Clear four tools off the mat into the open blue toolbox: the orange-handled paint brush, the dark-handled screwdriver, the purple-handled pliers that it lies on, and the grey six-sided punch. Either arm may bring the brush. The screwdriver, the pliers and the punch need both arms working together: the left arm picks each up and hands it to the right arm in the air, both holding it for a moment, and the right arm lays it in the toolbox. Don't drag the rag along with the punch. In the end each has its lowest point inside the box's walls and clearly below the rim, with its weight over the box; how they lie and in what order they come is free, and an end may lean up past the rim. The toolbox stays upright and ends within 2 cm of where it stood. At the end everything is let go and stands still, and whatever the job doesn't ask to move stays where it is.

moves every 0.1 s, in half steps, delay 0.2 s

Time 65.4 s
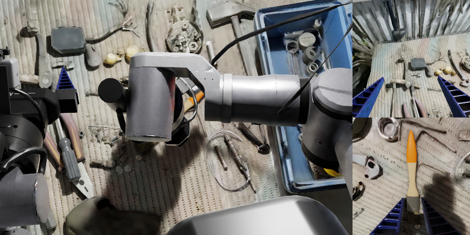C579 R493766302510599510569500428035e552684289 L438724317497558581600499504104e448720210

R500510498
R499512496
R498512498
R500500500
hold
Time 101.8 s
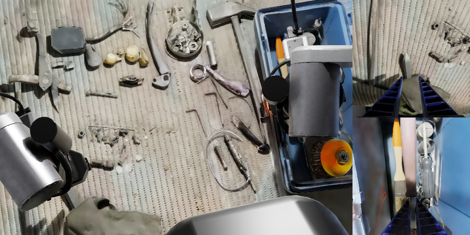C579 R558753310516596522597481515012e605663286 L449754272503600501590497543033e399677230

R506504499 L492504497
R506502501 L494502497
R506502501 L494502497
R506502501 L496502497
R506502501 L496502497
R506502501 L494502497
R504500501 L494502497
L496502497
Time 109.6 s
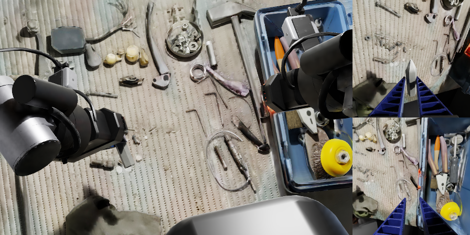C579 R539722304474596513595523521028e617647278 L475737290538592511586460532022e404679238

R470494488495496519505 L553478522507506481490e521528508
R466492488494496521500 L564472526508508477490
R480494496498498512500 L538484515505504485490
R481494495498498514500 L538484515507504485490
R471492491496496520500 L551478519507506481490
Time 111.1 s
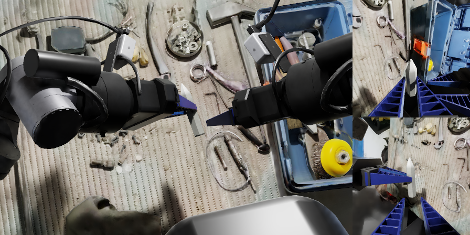C579 R511721295428570498566569528032e620659273 L504725301570570515568429516022e415689244

R471522501
R482516501500500500468
R494504501500500500468
R499498504500500500481
R499500504500500500486
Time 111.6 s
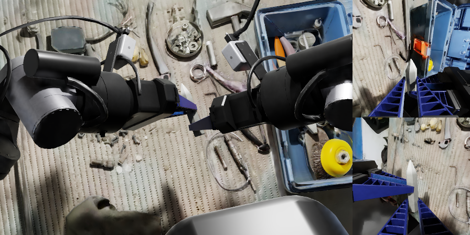C579 R505726294428569497566570528017e615665277 L504725301570570515568429516022e415689244

R499500504500500500486
R500500502500500500486
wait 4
L500500500500500500516
L500500500500500500516
L500500500500500500514
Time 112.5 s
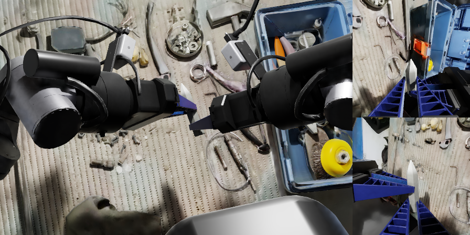C579 R504726294428569497566570528015e615665277 L504725301570570515568429516023e415689244

hold
hold
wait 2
L482482497
L463464493
R513500496501502494490 L445462492503496507500e471482481
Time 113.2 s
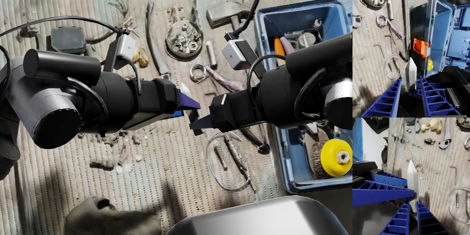C579 R505726295428569497566570528015e616665277 L503724300570570515568429516037e413688243

R525500494502504490490 L437470491504494513500e469480478
R534500492502502488490 L433470488506494513500
R522502492499502492490 L457480492503498509500
R534500490500504488490 L455492492504496513500
R555500485502506480490 L439496491507492519500
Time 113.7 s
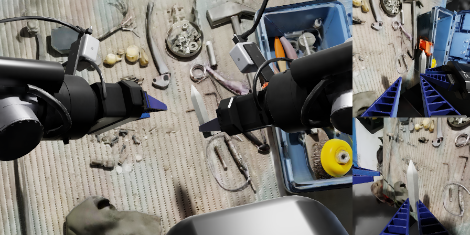C579 R509726294432573499570566527015e617662276 L490716298564575519573434516037e407683239

R566500485504506476490 L424496491508490524500
R536498490502502486490 L456498494503494515500
R541500489502504486490e513482486 L468498494502496511500
R562500485502506478490 L463498493504496513500
R566500481502506476490 L458498495504494513500
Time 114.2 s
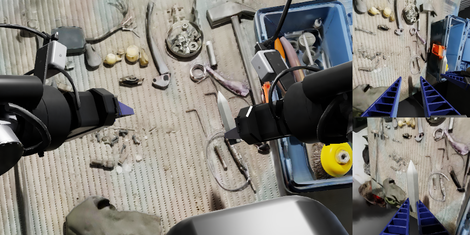C579 R520726291443582503580554524015e621654273 L477716296551582525581444518037e401677234

R563498487502506478490 L478498498503498507500
R569500490502506478490 L492500499
R572500493502506478490
R572502495502506480490 Le504508503
R573504499504506480490 Le506508503
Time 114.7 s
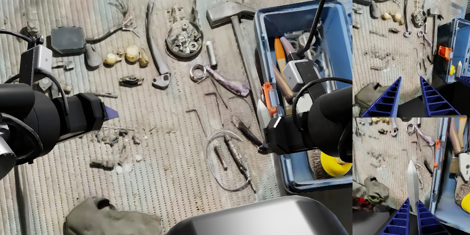C579 R537726288461592507591537520015e624645268 L471715295545585528584449519037e399675232

R575506501502506480490
R563528497501504484490
R554550495500504486490
R545554490498506487490
R521560487497504493490
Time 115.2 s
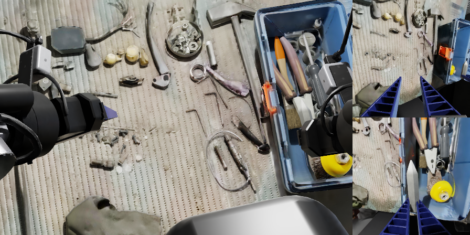C579 R554730288477597511596521517015e627639262 L471715295545585528584449519037e399675232

R504570487
R499574484
R497570485
R496568487e498568502
R498552487e498554498
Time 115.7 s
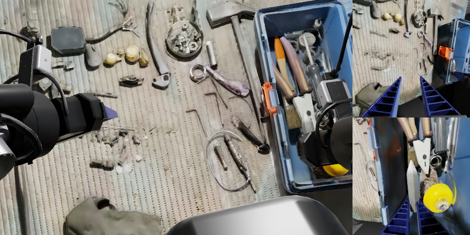C579 R557746286481597512597517516015e627649264 L471715295545585528584449519037e399676232

R501536492
R503524496
R501520494
R501512496500500500515
R503506496500500500515
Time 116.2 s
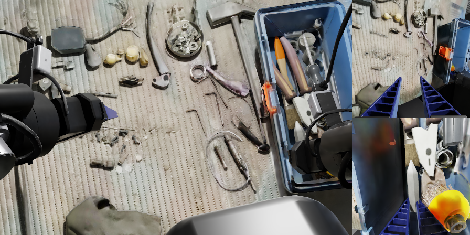C579 R556757284481597511597518515015e626659264 L471715295545585528584449519037e399676232

R504502499500502498513
R504502499
R503502496
hold
R503502496
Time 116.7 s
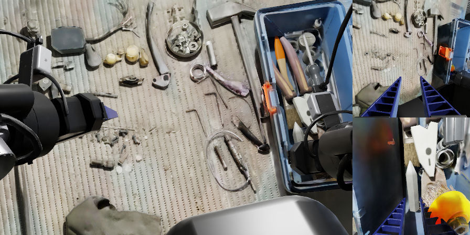C579 R556757284481598512597517515028e626659264 L471715295545585528584449519037e399676232

R503502496
R503502496
R504476501
R507450505
R507430516
R507426516
R505430515
R504452513
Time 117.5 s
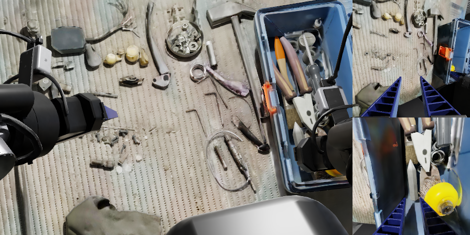C579 R558747284481598510598517514028e627651264 L471715295545585528584449519037e399676232

R504460511
R505460507
R502462511
R501470508
R503476507
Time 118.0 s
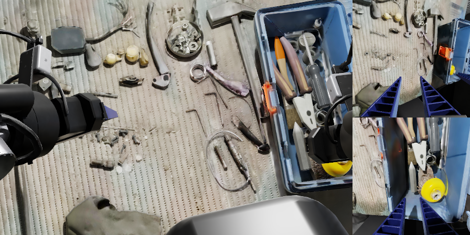C579 R559734286482598511597517514028e627640261 L471715295545585528584449519037e399676232

R503480505
R501484504
R501486506
R501486504
R501486506
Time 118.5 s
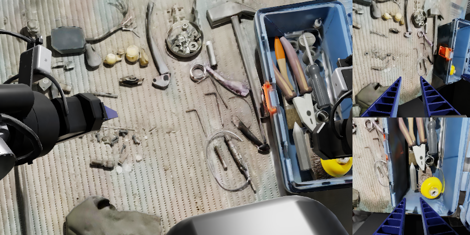C579 R559730287481598511597517515028e627636260 L471715295545585528584449519037e399676232

R501486506
R501490504
R503496505
R502498502
hold
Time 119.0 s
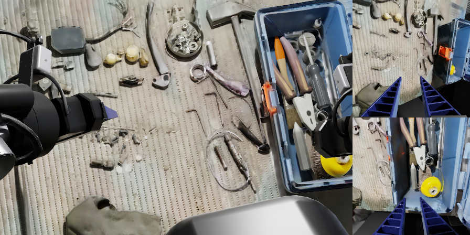C579 R559727288481598511597517515028e627634259 L471715295545585528584449519037e399676232

hold
hold
hold
hold
hold
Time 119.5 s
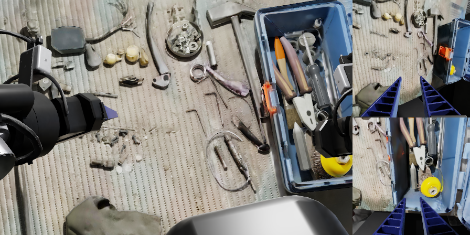C579 R560727288481598511597517515028e627634259 L471715295545585528584449519037e399676232

hold
hold
hold
hold
hold
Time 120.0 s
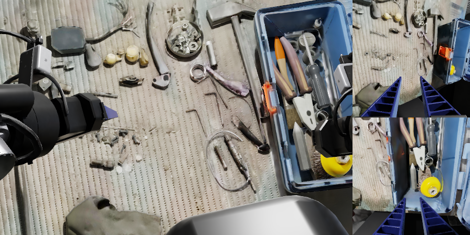C579 R560727288481598511597517515028e627634259 L471715295545585528584449519037e399676232

hold
hold
hold
hold
hold
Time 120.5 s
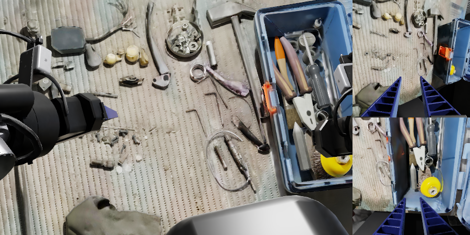C579 R560727288481598511597517515029e627634259 L471715295545585528584449519037e399676232

done
